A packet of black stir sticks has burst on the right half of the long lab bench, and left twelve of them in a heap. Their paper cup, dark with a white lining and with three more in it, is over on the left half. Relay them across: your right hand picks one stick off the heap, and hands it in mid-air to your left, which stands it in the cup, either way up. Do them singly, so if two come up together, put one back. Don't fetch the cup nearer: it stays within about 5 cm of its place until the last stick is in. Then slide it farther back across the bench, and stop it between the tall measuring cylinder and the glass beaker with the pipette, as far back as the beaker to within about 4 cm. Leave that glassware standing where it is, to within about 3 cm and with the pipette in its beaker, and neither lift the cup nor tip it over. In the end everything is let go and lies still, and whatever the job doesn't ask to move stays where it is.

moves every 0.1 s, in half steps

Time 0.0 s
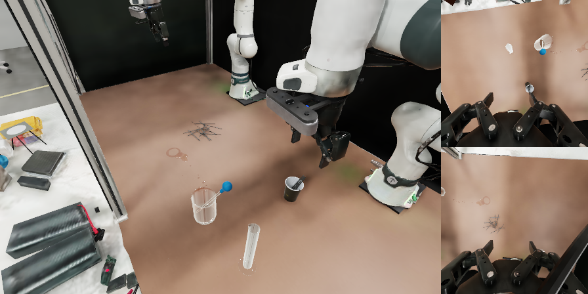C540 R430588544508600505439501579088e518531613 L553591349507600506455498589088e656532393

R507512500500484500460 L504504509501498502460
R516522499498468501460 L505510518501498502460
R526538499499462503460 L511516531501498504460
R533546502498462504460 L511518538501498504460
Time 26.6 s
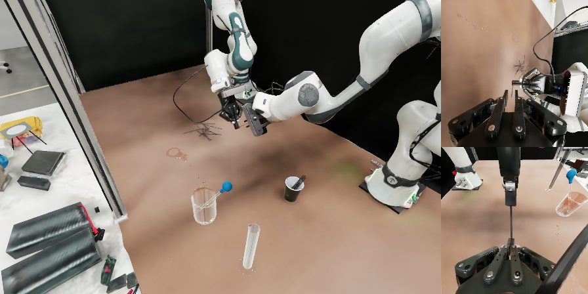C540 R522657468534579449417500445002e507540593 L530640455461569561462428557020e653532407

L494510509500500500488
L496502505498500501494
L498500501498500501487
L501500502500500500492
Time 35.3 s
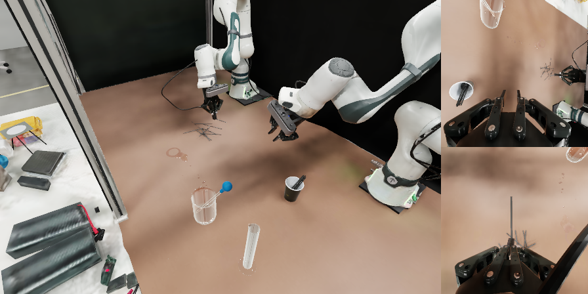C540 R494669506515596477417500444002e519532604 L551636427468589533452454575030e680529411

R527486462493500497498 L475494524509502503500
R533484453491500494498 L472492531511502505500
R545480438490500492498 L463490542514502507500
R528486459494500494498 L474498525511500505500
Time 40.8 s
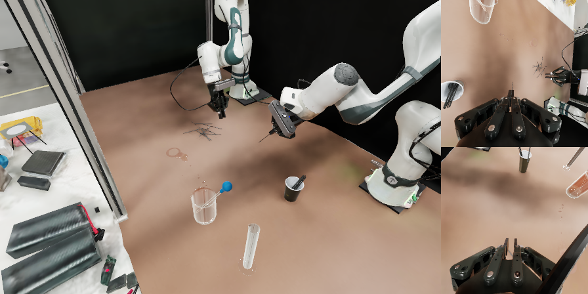C540 R503663501523591466429492430016e517532609 L553635429465584541455447571002e682529410

R472526558508490512500e507496514 L554502451483498492499
R472528558509490513500e494498516 L556502450483498492499
R472532558509490513500 L554504451483498492499
R474536554510488510500 L552506452483498492499
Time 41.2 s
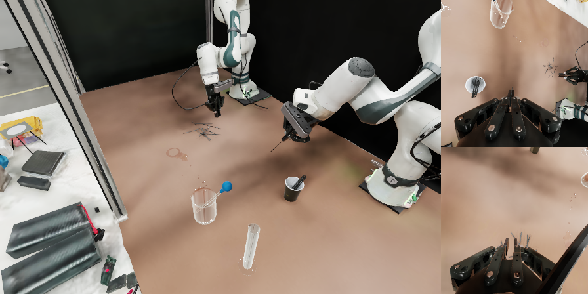C540 R498670513518595474436491424016e518531610 L563635419468590530452458577002e693531414

R478538549508488512500 L551508454483498492498
R475544546512486514500 L548506453483498492498
R479548541512486514500 L547506456480498492498
R482540531510488510500 L535504469486498493498
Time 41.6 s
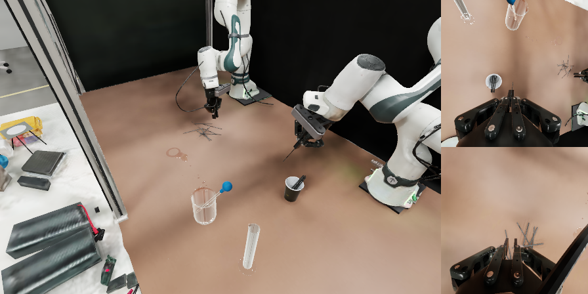C540 R494677521512598483444492418016e519532608 L572636410473594518449470581002e700533418

R485544527511486512500e448514494 L528504474486496493499
R487540521510488510500 L525508473483498492499
R492530510508490509500 L524506474483498492499
R493522504510490508500 L519502482484498494499
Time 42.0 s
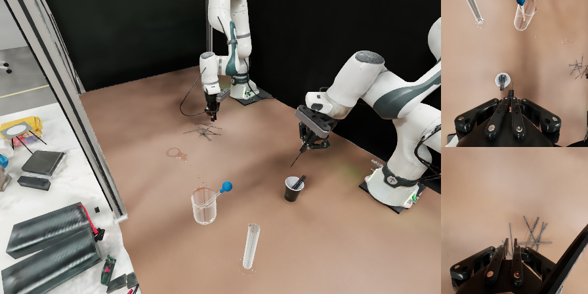C540 R491684526506599490452495413016e511534606 L576637406477597508447481583002e703535422

R497520502510490508500 L518502480487498495499
R497518499509492506500 L516504484487496495499
R497514502506492506500 L513502487489498495499
R498514501506492506500 L510502486489498495499
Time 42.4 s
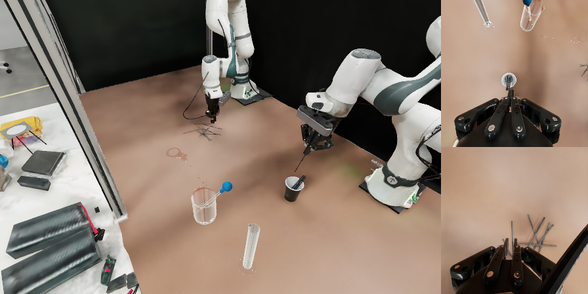C540 R491688527502600497458498409016e508536603 L579638403480598500446489583002e704536425

R499516498505494504500 L510502486491498497499
R499518498505496504500 L512500485491498497499
R499512498 L509500492493498497499
R501504497 L506500494
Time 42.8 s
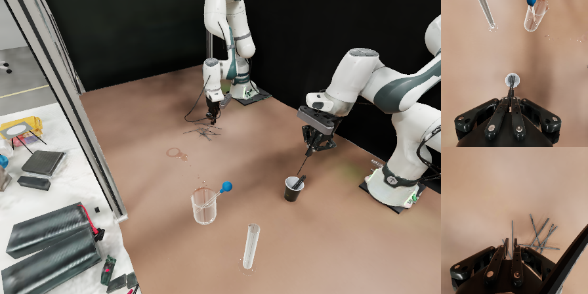C540 R491690527500600500460500408016e506537601 L580638402482598496445494583002e705537427

L502502496
L502500496
hold
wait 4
R500514500500498500500 L496524501
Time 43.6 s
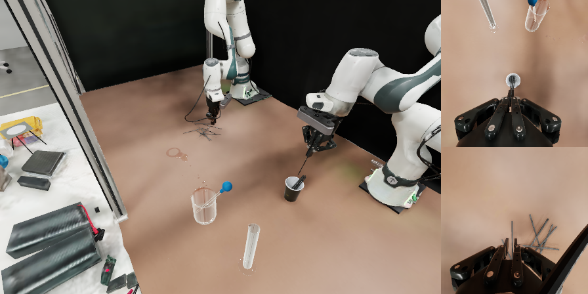C540 R491690527500600500460500408016e505537601 L580638401482598495445494583002e703536427

R500528500 L491550501497500499499
R499530498 L486574497
R498520497 L484574494
R496508498 L487560495
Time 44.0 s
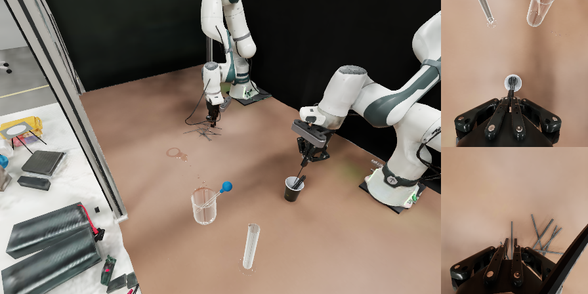C540 R491695527500600500461500408016e501540599 L579650401483598494445496583002e695533424

R502508499 L486560497
R500508500 L485566496
R499506498 L489552495
R499504498 L491536497
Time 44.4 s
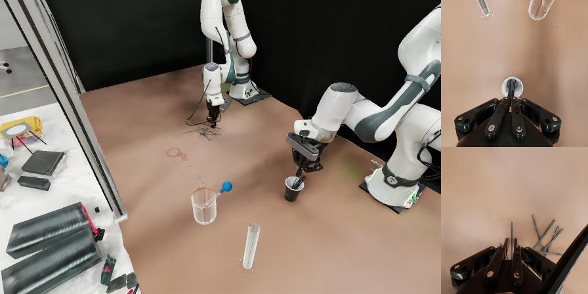C540 R491696527500600500461500408016e501540598 L576663400483598494445495583002e681530419

R499506498 L494522499
R500506500 L496522501
R499504498 L496518498
R499502498 L496504498500500500514
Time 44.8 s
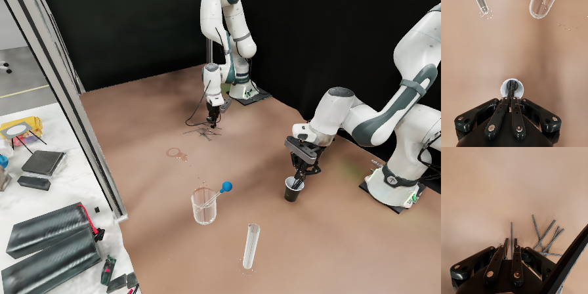C540 R491696527500600500461500408016e500541597 L575666400482598494445495583003e678530418

L498500501500500500512
R500502500500500500484 L498488501500500500510
R500502500500500500484 L499478503
R500490500500500500486 L492460513507500503500
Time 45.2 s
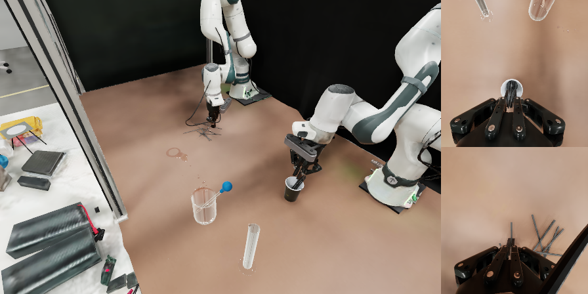C540 R491696527500600500461500408003e501540598 L575663400482598494445495583014e680530418

R500478500 L486452522513502505500
R503456498498502497500 L471450536520504508516
R505442497495506496500 L464452546523504509516
R513440484491510494500 L458462555523502509513
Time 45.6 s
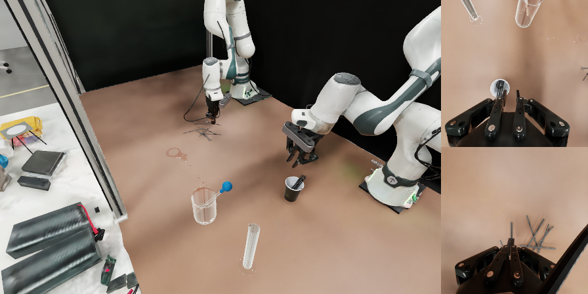C540 R491688525502600496457497410002e506536602 L568653408476597507447481582028e685530417

R519444470490512492498 L458470552521502505500
R524456467490510490498 L463480545515502504500
R520460462490510490498 L461482546516502506500
R525462454490510490498 L462484547516502506500
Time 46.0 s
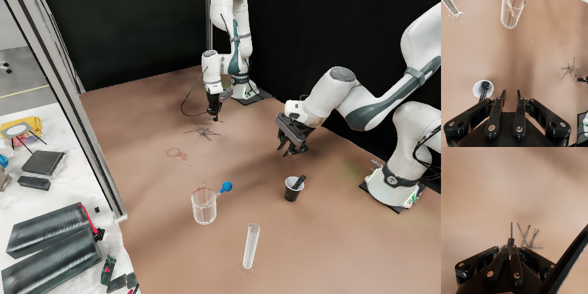C540 R495678516507599488449494414002e513533605 L560648418473594518449469580030e681529414

R527462448492510491498 L460486549517502508500
R528466449492510491498 L457486546516502506500
R529470447490512490498 L458490548516502506500
R531472445490512490498 L456492549514502507500
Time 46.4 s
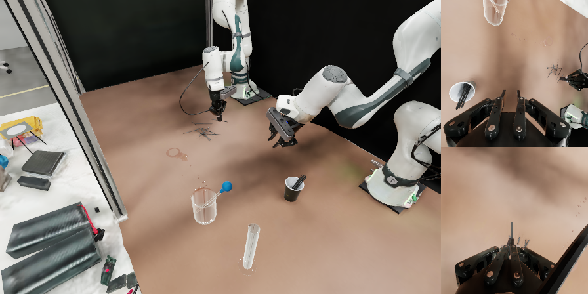C540 R501671505513597481442491419002e514533604 L552645428469590529451458577030e675529411

R530476444490510490498 L456494549516502509500
R533476442490510490498 L459496550517502508500
R533478442490510490498 L458498548516502506500
R528478442490512490498 L457500546514502507500
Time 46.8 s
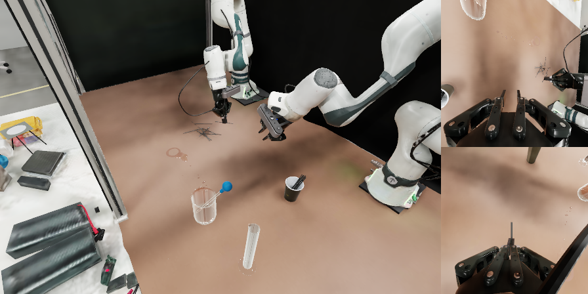C540 R507667494517595474436490424002e510535603 L545643437466586539454449573030e668529409

R530478441492512488498 L458502545516502509500
R531480443492510488498 L463504545517500508500
R531480443490512485498 L463508542517500508500
R527482448488514486498 L464508539517502508500
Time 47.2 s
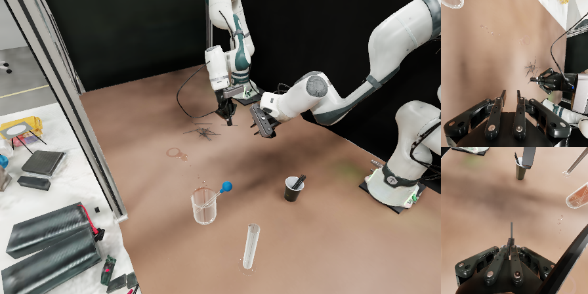C540 R514662480524590464428492431002e505538599 L536644448461578550458437565030e659531408

R520490465490508490498 L475508527513502505500
R518490473493508490498 L480508521514502507500
R517488472494510487498 L485508520514502507500
R517488472492508488498 L483510518514500507500
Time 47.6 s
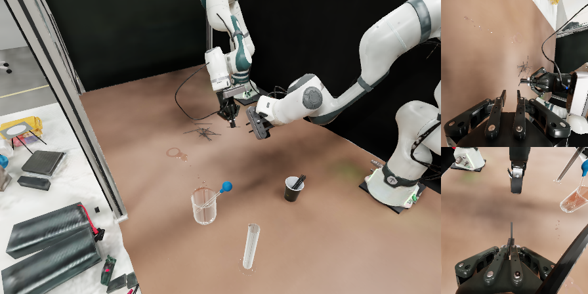C540 R518660474528586458423494437002e501540597 L532645453459570558462429559030e653532407

R514492478492508488498 L486512515513500505500
R512494485492510488498 L487508513514500507500
R509494489493508490498 L491510508512502507500
R507496493494506492498 L492508506509502503500
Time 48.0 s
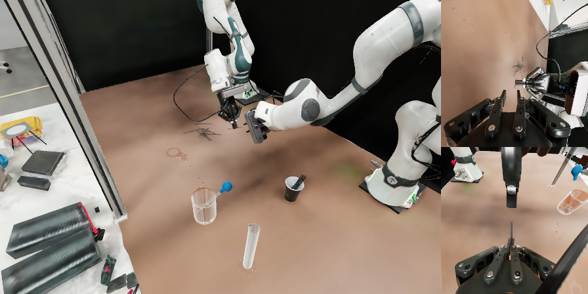C540 R520659470531582452419498442002e496543596 L530646456457563565465422552030e649534406

R508494490496504493498 L493506507
R509494489496504493498 L493510507
R509492489496504493498 L494514509
R506494494497502495498 L495510503
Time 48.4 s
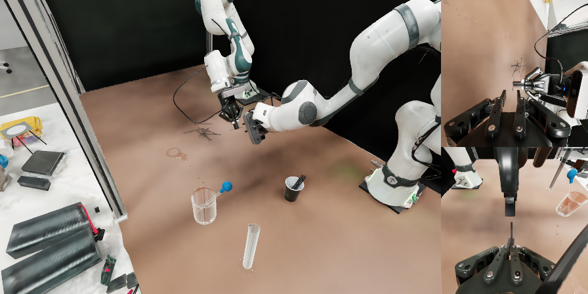C540 R521658468534579449417500445002e494545596 L529647458457561566466421551030e647535405

L497506499
L499504498
L501504497
L501504497
L501504497
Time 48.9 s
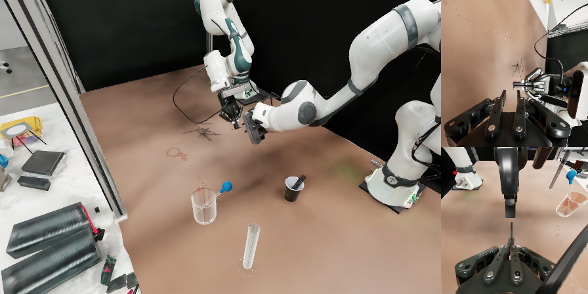C540 R521657468534579449417500444002e493545596 L528647457457561566466421551030e646535405

L502504499
hold
hold
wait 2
L489508512498498501492
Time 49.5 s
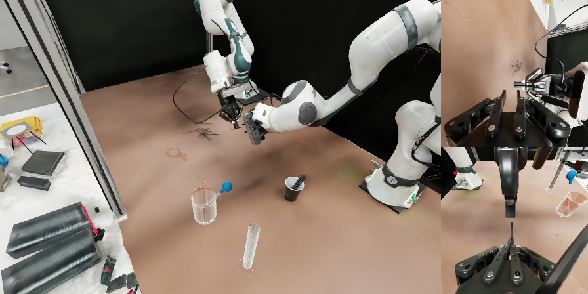C540 R521657468534579449417500444002e493545596 L528648458457562566466421551029e646535405

L479514526498498501492
L476518533500500500486
L480516523500500500492
L488508508500500500488
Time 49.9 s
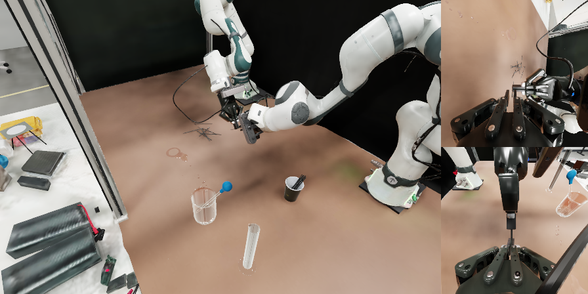C540 R521657468534579449417500444002e493545596 L525651462456562565465422551013e641538406

L496502508500500500494
L498500504500500500487
L498500501500500500492
R500500500500500500514 L498500501500500500493
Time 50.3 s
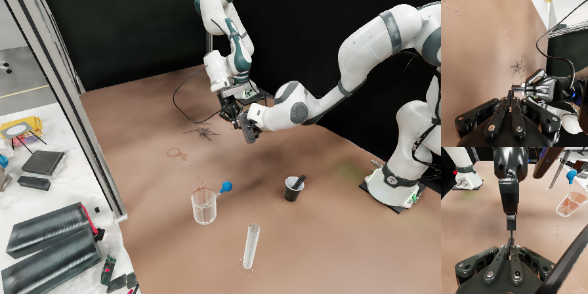C540 R521657468534579449417500444003e493545597 L524651463456562565466422552002e640538406

R502500499500500500514
R488498515500500500513 L510490486496500498500
R478496532 L519478475493500497500
R463498552504492509500 L535470459487498495499
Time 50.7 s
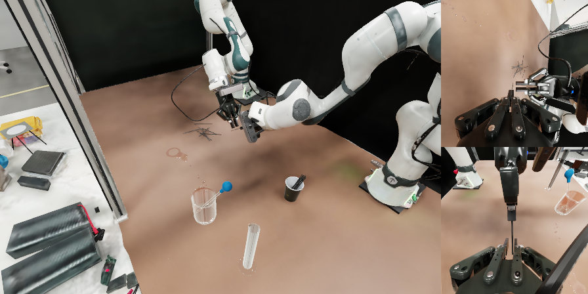C540 R518657473534579449417499444016e493544600 L526649460457565563465424554002e644536406

R461500560506484515500 L543472456486498493499
R469498550506486515500 L537482463486498493499
R468502549505488514500 L536484461488500493499
R463508552505486514500 L542486455487500492499
